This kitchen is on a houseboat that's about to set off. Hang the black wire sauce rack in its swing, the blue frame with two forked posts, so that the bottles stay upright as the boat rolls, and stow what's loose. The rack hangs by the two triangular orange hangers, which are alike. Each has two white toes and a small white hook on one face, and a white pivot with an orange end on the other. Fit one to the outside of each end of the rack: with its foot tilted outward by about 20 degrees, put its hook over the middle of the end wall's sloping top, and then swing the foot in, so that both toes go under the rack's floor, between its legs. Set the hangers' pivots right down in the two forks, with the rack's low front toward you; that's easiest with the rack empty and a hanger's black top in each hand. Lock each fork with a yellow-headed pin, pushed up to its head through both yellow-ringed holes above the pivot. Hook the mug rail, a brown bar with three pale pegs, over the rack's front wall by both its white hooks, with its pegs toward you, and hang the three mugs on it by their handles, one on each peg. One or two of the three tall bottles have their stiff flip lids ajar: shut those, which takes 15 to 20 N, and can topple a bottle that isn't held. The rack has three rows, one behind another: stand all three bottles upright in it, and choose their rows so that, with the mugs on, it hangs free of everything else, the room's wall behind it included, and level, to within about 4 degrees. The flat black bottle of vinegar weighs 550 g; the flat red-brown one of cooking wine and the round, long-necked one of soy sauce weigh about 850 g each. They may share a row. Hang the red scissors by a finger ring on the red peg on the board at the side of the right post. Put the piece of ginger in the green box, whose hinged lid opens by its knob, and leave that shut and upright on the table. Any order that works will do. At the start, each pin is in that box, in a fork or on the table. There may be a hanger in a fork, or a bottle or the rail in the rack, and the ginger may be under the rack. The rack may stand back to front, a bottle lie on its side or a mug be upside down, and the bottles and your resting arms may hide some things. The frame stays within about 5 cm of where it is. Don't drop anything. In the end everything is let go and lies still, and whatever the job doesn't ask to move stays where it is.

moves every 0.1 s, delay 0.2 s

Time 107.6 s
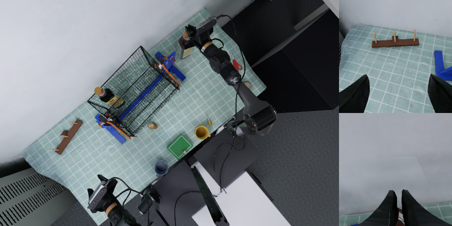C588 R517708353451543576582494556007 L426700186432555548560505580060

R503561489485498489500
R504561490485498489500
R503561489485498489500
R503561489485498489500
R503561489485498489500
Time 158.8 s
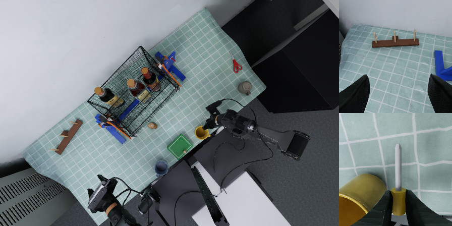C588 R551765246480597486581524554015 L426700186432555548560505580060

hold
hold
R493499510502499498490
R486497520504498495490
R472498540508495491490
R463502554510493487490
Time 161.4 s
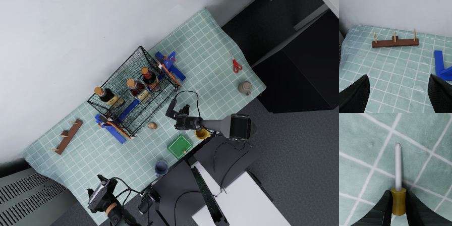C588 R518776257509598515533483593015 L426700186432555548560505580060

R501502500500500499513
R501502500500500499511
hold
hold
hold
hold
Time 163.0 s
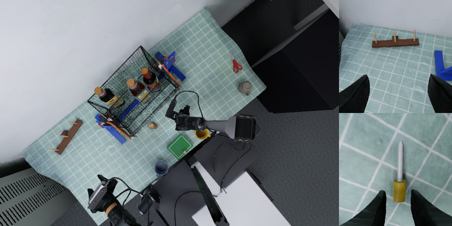C588 R517770254506599510533489594027 L426700186432555548560505580060

R459489468481500538500
R466483486492504540500
R476479499502507539500
R499482513513509531500
R518486521520510524500
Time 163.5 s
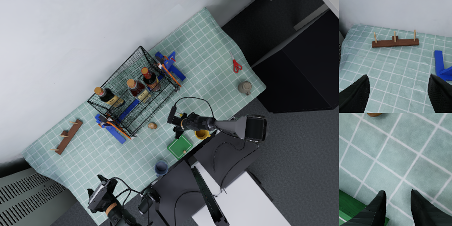C588 R507768239464592485526525593027 L426700186432555548560505580060

R531492527523510514500
R526495523518507507500
R535499529519509501500
R533500526516507499500
R530501523514506498500
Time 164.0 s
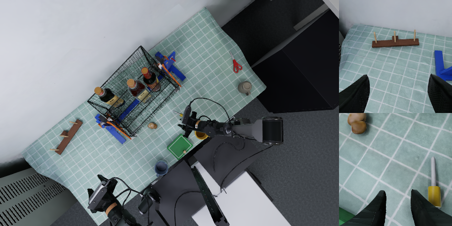C588 R515767247442581511532510594027 L426700186432555548560505580060

R516499513508503499500
R505497506504501500500
R499495501
R498495499
R497495499
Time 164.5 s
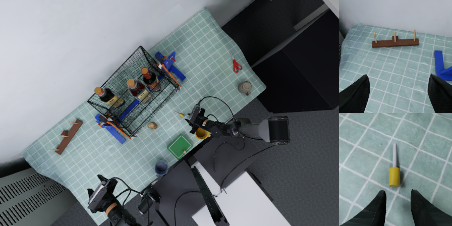C588 R524768254446580526537495593027 L426700186432555548560505580060

R497495499
R497496500
R498497500
R498498500
R498498500
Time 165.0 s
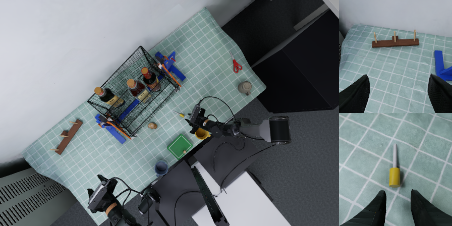C588 R524768254446580526537495593027 L426700186432555548560505580060

R498498500
hold
hold
hold
hold
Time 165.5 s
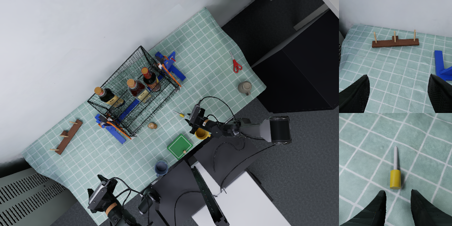C588 R524767254445579526537495593027 L426700186432555548560505580060

R497505501500501500500
R494509502
R487516505500503500500
R483521506
R482522507
R484520507
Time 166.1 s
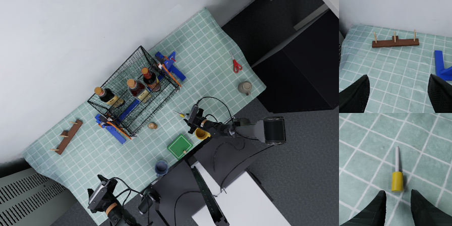C588 R521771255446580527538495592027 L426700186432555548560505580060

R489514505
R494509504
R498505503
R499503502
R500502502500501500473
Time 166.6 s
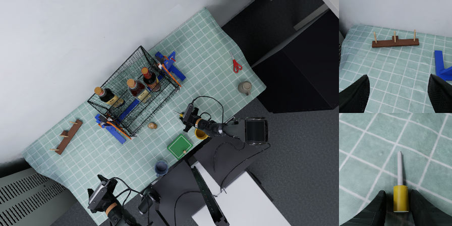C588 R517776256446580527539495592027 L426700186432555548560505580060

R500502502500500500473
R501502502500500500486
R501502501500500500487
R502502500500500500487
R502502500
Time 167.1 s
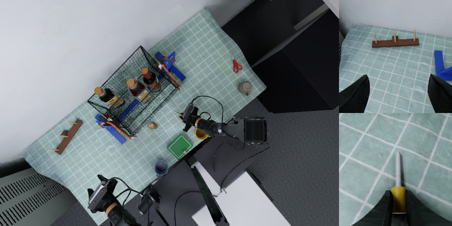C588 R516776257445579527539495592014 L426700186432555548560505580060

R502502500
R503502500
R503502500
R503495500
R503488501500501498490
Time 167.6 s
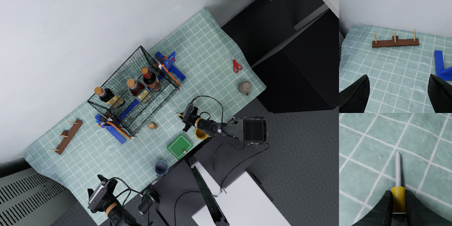C588 R516776257445579527539495592014 L426700186432555548560505580060

R502478500
R500470499
R497471497
R496476495
R495485495
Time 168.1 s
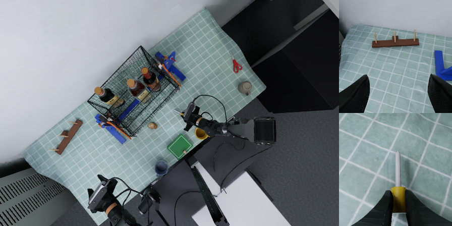C588 R518771258447580530540493591014 L426700186432555548560505580060

R494490495498498502490
R494493494498497502490
R493493494498498503490
R493493495499498503490
R494493495499498503490
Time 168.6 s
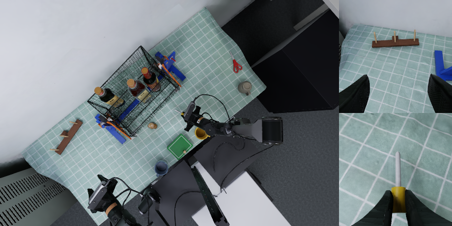C588 R518767258448580529540493591014 L426700186432555548560505580060

R495495496
R496497497
R498498498
hold
hold
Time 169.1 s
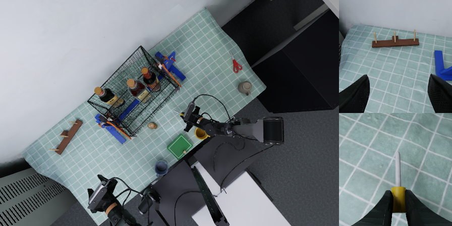C588 R516766257446579528539495592014 L426700186432555548560505580060

hold
hold
R495493501497501504490
R490485502493502507490
R486464507488503515490
R484448513484505521490
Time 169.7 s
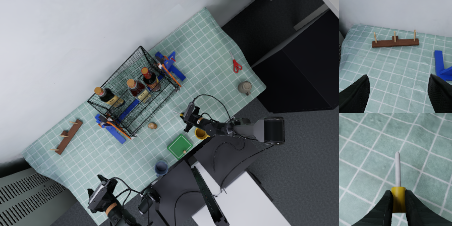C588 R516765256444578526539497592014 L426700186432555548560505580060

R496439521484506520490
R507439524486506517490
R511459517491504509490
R523468520494508502490
R534471528496511499490
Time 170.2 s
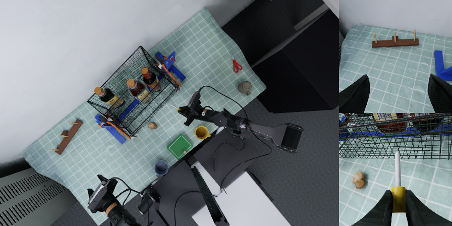C588 R512742263426565517543527586014 L426700186432555548560505580060

R528468541495514497490
R515468546496513496490
R495468553495509498490
R483472559495507499490
R478478559495504500490
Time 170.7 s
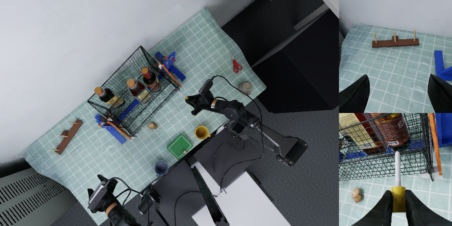C588 R519727277429566523555532577014 L426700186432555548560505580060

R477482556495503501490
R480490543497501501490
R482496532
R487500520
R491501514
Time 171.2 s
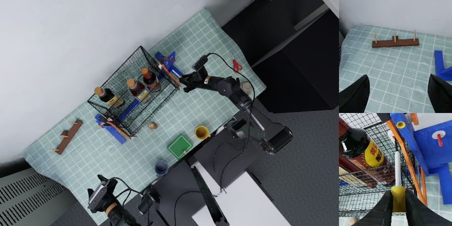C588 R510719299430568523559536572014 L426700186432555548560505580060

R495501509
R497502506
R499502504
R500502503
R500502503
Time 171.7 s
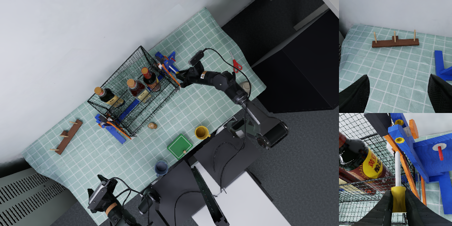C588 R507718302430568523559536572014 L426700186432555548560505580060

R500502503
R500501503
R500501502
hold
hold
hold
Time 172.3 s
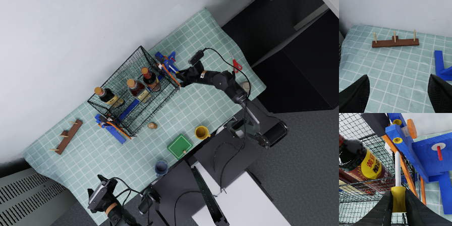C588 R507719303430568523559537572014 L426700186432555548560505580060

R497500503501502502490
R495501505502503503490
R493501506502503503490
R494503506
R494503504
R494502503
R495499502
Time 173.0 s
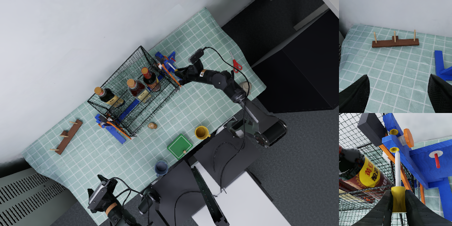C588 R506719305429566526561538570014 L426700186432555548560505580060

R496498501
R497498500
R497498500
R497498500
R497498500
R497498500
R498498500
R499498501
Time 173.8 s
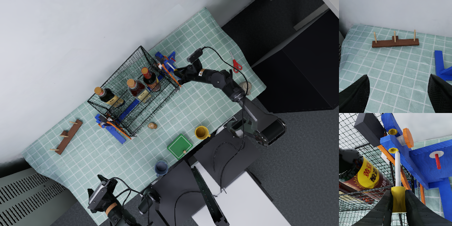C588 R505720306429566525560538570014 L426700186432555548560505580060

R499498501
R499498501
R500498500
R501499499
R504498495502500500490
R506497490503499500490
R506497491
R507500492
R503503498
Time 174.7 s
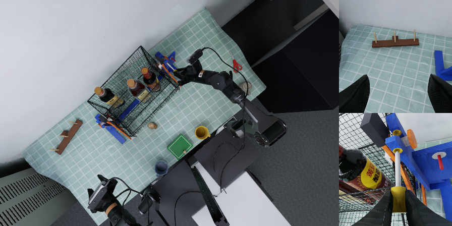C588 R505719305429565527560537571014 L426700186432555548560505580060

R500503501
R499503503
R498503504
R498503504
R498502503
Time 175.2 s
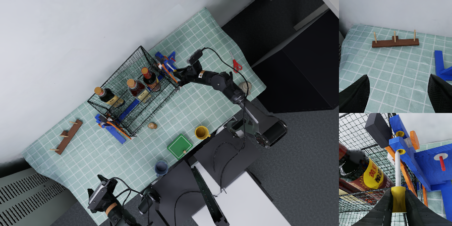C588 R504718305428564527560537571014 L426700186432555548560505580060

R499503503
R499503503
R499503503
R499503503
R498502503
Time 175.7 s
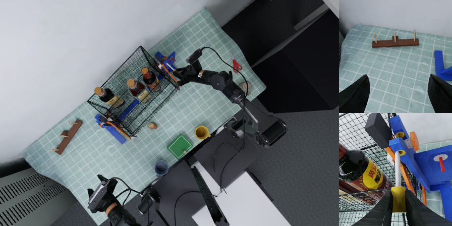C588 R504718305429565527559536572014 L426700186432555548560505580060

R499503503
R499503503
R499503503
R500503501
R501503500
R505506498498501499490
R509508495
R509508495
R508507495
R504504499
R500503502
R499503503
R498503504
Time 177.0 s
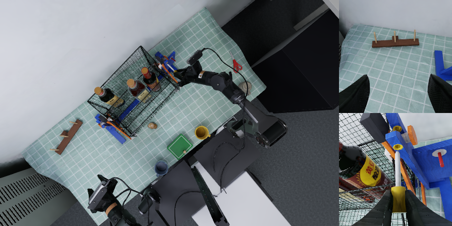C588 R505720304429566526560536571014 L426700186432555548560505580060

R498502504
R498502504
R498501504
R498502503
R498502503
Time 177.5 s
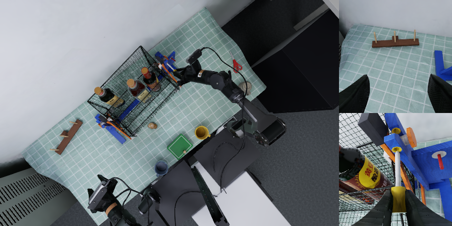C588 R504720305429566526560536571014 L426700186432555548560505580060

R498502503
R499502503
R499502503
R499502503
R499502503
R497501504499500500507
R496501505
R494500507
R493500509
R494499508
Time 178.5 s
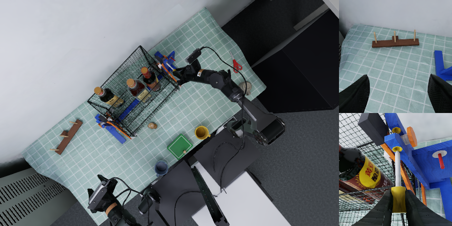C588 R504720306430566525560537571014 L426700186432555548560505580060

R494499509
R493499510
R493498510
R492498511
R494500507
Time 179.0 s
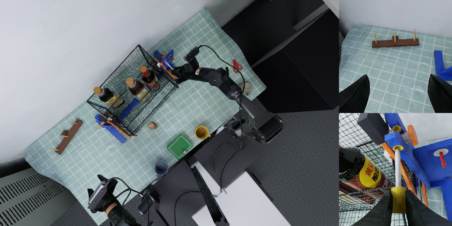C588 R502720308430567525560537571014 L426700186432555548560505580060

R495499506
R494499508
R492499509
R492499510
R491499510
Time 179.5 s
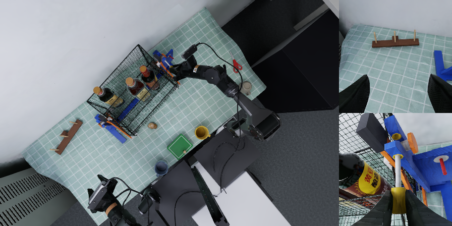C588 R500720310430567525560537571014 L426700186432555548560505580060

R491499510
R491499509
R491499509
R491499509
R491499509
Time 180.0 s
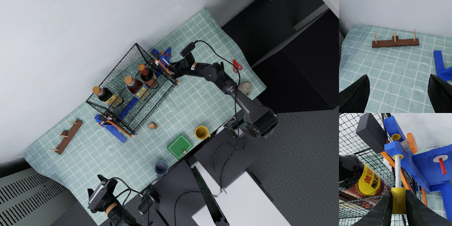C588 R498720312430567524560536572015 L426700186432555548560505580060

R491499508
R493499506
R494499504
R495499504
R495500503
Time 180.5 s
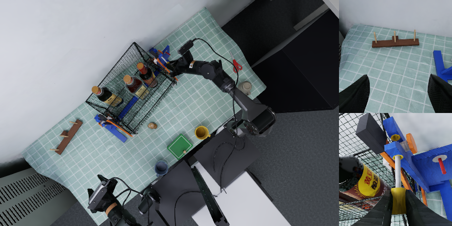C588 R496720314430567525560536572015 L426700186432555548560505580060

R496500503
R496500503
R496500503
R496500503
R496500503500500502500
R497499503500499502500
R499499503501497502500
R500499503501496502500
R500499503501495502500
R501498502501496502500
R500498502500497501500
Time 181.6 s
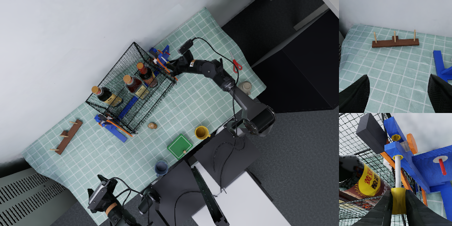C588 R496720314429566523557536574015 L426700186432555548560505580060

R500498502
R500498501
R500498501
R500498501
R500498501
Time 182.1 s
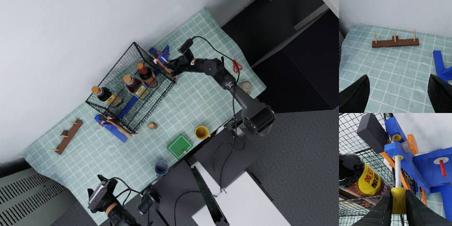C588 R497720315428566521555536575015 L426700186432555548560505580060

R500498501
R500498501
R501498500
R502498499
R503498499
R504498498
R504498498
R504498497
R504498497
R503498497
R503498497
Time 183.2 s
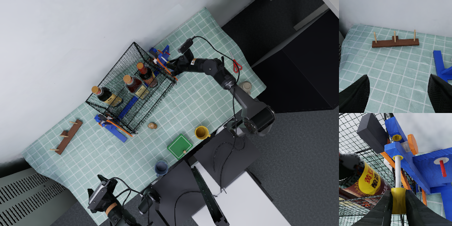C588 R497720315427566520554537576015 L426700186432555548560505580060

R504498498
R503498498
R502498497
R502498496
R502499497
R501499498
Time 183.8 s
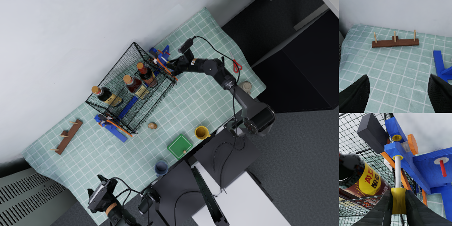C588 R497720315427565521554537575014 L426700186432555548560505580060

hold
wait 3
R500501500
hold
hold
hold
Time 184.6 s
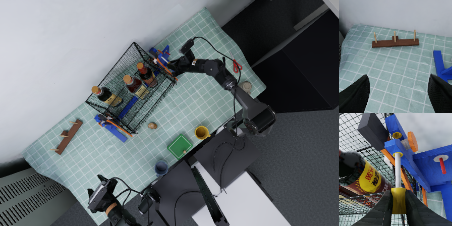C588 R498720314427566520554537575014 L426700186432555548560505580060

hold
R498500501
R497500502
R496500503
R495500505
R495500505
R495500504
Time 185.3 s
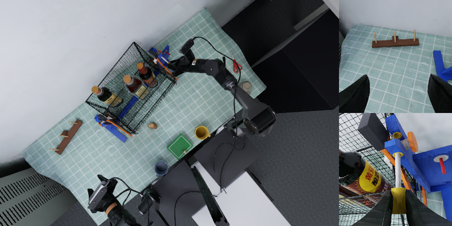C588 R498720314427566520554537576014 L426700186432555548560505580060

R496500504
R496500504
R495500504
R495500504
R496500504
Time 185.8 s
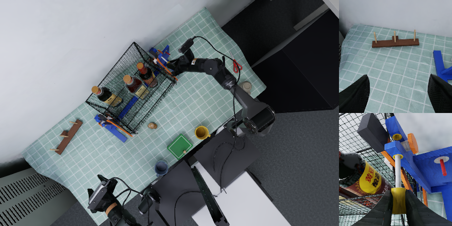C588 R497720315427566520554538575014 L426700186432555548560505580060

R497500503
R497500503
R497500502
R497500502
R498500502
R498501502
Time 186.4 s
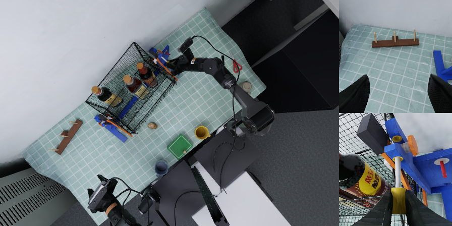C588 R497720315427566520554537575014 L426700186432555548560505580060

R498501501
hold
R499500501
hold
R500500500
hold
R501500500
hold
R501501501
R501501500
R502502500
R502502500
R502502499
R502502498
R502501498
R501501498
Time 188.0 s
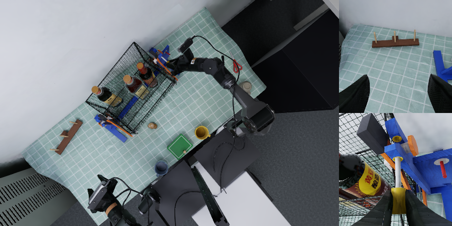C588 R497720315427566520554537576014 L426700186432555548560505580060

R501501498
R502500498
R502500498
R502500498
R502500498
R502500499
R502500500
R502501500
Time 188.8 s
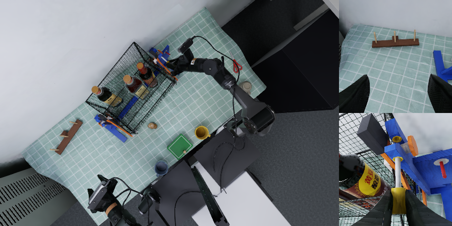C588 R497720315427565521554537575014 L426700186432555548560505580060

R501501501
hold
R500502501
hold
R500502500
hold
R499501500
hold
hold
R499500500
hold
R500500500
hold
R500500501
R501500501
hold
R501501501
hold
R500502501
R500502501
R499502501
R499502500
hold
R499501500
hold
R499500500
R500499500
hold
R500499500
R501500501
hold
R501500501
R501501500
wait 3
R500501500
hold
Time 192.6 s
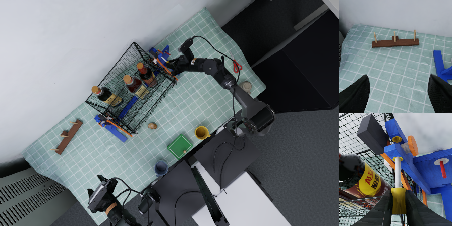C588 R497720315427565520554537575014 L426700186432555548560505580060

R499501499
hold
R499500500
hold
R499499500
hold
R499499501
hold
R499500501
R499500502
R499500501
R500501501
R500501500
hold
R499501500
hold
R499500500
hold
R498499500
hold
R500499500
hold
R501499500
hold
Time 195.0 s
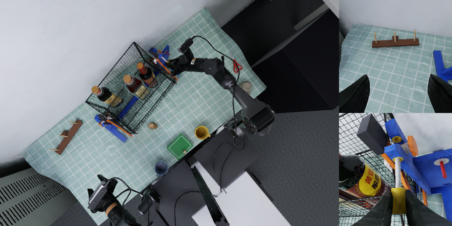C588 R497720315427565520554537575014 L426700186432555548560505580060

R501500500
hold
R501501500
hold
hold
R500501500
hold
R500500499
hold
hold
R500499499
R501499499
hold
hold
R501499500
hold
R501500500
R501501501
hold
R500501501
R499501501
R499501500
hold
hold
R499500500
hold
R499500500
R499499500
R499499501
hold
R500499501
R500500501
hold
hold
R501501501
R501501500
hold
R500501500
R500501499
R500500499
hold
hold
R500499500
hold
hold
R500499500
R501499501
hold
R501500501
R501501500
hold
R500501500
hold
hold
R499501500
R499500499
hold
R499499500
hold
R500499500
hold
R500499501
R500500500
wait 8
R499500501499499499500
R498499503
R497499504499498499500
R496500504
R496500504
R496500504
